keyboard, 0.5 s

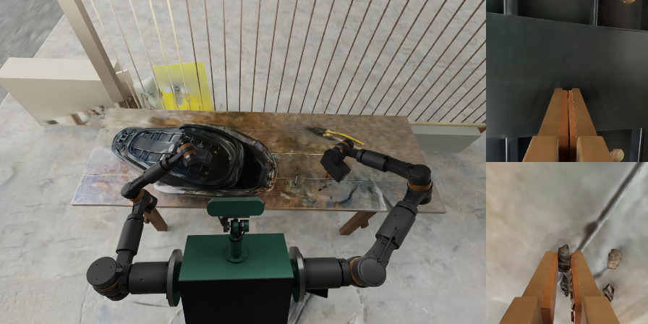R 465 1172 657, 0 100 0, 50 1 -87, 6. L -182 1085 696, 10 94 33, 96 0 -27, 0. Camera 1196, 2 85 53, 100 -2 0

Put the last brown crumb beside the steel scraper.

R> r1 s1 e1 z14
